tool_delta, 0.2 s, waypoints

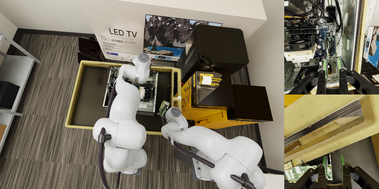R 213 1191 143, -1 100 -1, -46 -1 -89, 34. L 5 1008 474, -2 99 12, 10 -12 99, 27. Camera 1218, 0 95 30, 100 0 0

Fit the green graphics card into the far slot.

R495492511502500500501 L500500500500500500501
